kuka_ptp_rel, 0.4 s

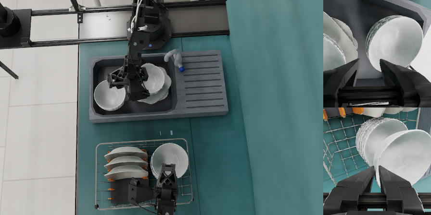R joints -8 -38 45 0 58 -92, 40 -221 191, 6 41 -91, 10 91 41, 3. L joints -11 -6 31 -16 59 -18, -105 156 127, -26 -8 -96, -93 -25 27, 33. Camera 14 -285 1275, 2 29 -96, 100 -6 0

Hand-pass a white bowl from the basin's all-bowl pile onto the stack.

R: PTP_REL {A1 -0.55, A2 2.68, A3 4.68, A4 1.86, A5 -5.42, A6 -3.09}
R: GRIP(0.0)
L: PTP_REL {A1 -1.14, A2 2.40, A3 1.27, A4 -0.42, A5 -3.73, A6 0.07}
L: GRIP(33.2)
